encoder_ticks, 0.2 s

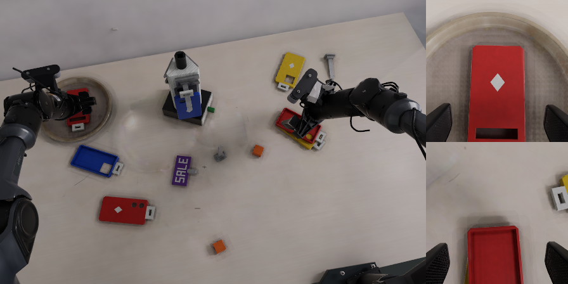R joints -14 111 -65 42 31 -82, 433 -268 73, 42 32 -85, 68 -73 6, 80. L joints -2 140 -108 -3 36 2, 584 292 51, 50 -1 -87, -2 -100 0, 80. Camera 116 11 764, 37 -8 -92, -21 -98 0
1893,3312,1314,2522,2406,1113,80,2026,3641,814,2013,2454,2074,80

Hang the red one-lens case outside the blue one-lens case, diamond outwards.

1870,3320,1304,2518,2453,1091,81,2026,3641,814,2013,2454,2074,80
